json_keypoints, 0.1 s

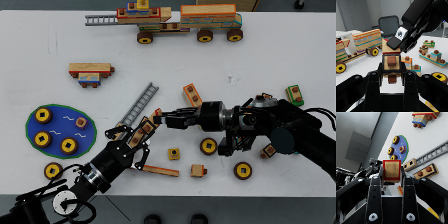R 377 40 159, 6 94 -34, 45 -33 -83, 31. L 350 77 139, 70 -71 -12, -72 -69 -10, 32. Camera 166 21 1005, 26 0 -97, -1 -100 0
{"right": {"points": [369.4, -72.7, 199.1, 365.1, 48.4, 179.9, 388.1, 31.6, 137.3]}, "left": {"points": [266.5, 161.6, 153.9, 331.4, 58.8, 136.8, 368.6, 94.5, 142.1]}}

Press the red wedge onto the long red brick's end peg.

{"right": {"points": [378.3, -81.2, 203.7, 384.9, 34.7, 171.5, 394.0, 27.9, 155.1]}, "left": {"points": [265.9, 165.5, 149.7, 343.0, 74.8, 131.3, 357.3, 88.7, 133.5]}}
